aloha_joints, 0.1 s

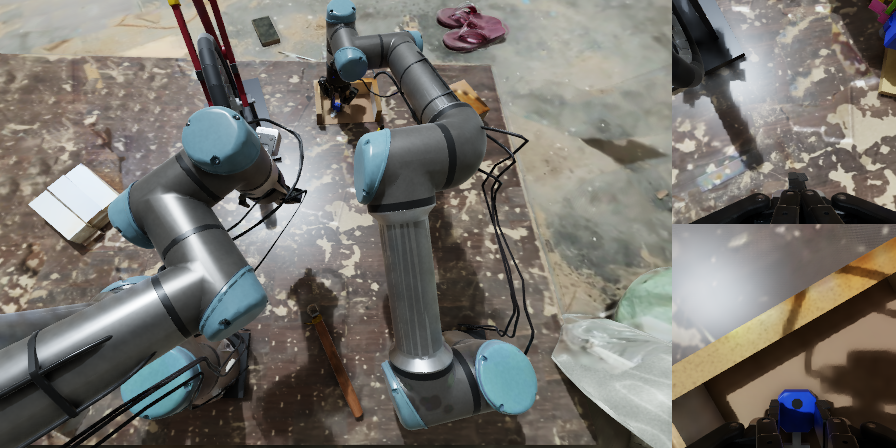R joints 101 -28 42 -104 -90 216, 819 -19 18, 0 0 -100, -43 -90 0, 31. L joints 37 -112 129 -116 -81 -221, 355 123 218, 22 -5 -97, -20 -98 0, 0. Camera 82 12 780, 36 -3 -93, -1 -100 2
[0.644, -1.963, 2.247, -2.030, -1.418, -3.852, 0.00, 1.755, -0.490, 0.725, -1.807, -1.569, 3.773, 0.36]

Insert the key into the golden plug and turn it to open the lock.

[0.644, -1.963, 2.247, -2.030, -1.418, -3.852, 0.00, 1.754, -0.515, 0.713, -1.773, -1.568, 3.771, 0.00]
